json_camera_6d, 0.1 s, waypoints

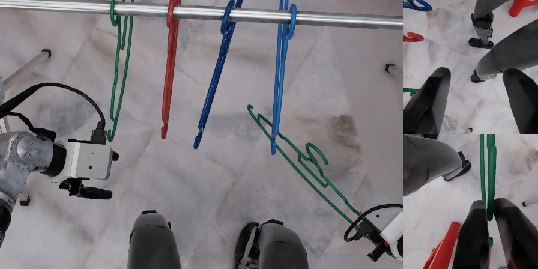R 307 172 1030, -28 -6 96, 72 -67 17, 5. L -150 65 935, 61 25 75, -13 97 -22, 49. Camera 1706, 0 -20 -98
{"right": {"position": [0.307, 0.172, 1.030], "rotation": [-0.636, -0.736, -0.234, 0.719, -0.675, 0.167], "gripper": 0.005}, "left": {"position": [-0.150, 0.065, 0.935], "rotation": [0.781, -0.037, -0.623, -0.131, 0.967, -0.220], "gripper": 0.049}}

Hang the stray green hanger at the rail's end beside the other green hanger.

{"right": {"position": [0.302, 0.190, 1.027], "rotation": [-0.744, -0.619, -0.251, 0.579, -0.785, 0.221], "gripper": 0.000}, "left": {"position": [-0.152, 0.061, 0.934], "rotation": [0.784, -0.041, -0.619, -0.119, 0.970, -0.214], "gripper": 0.049}}
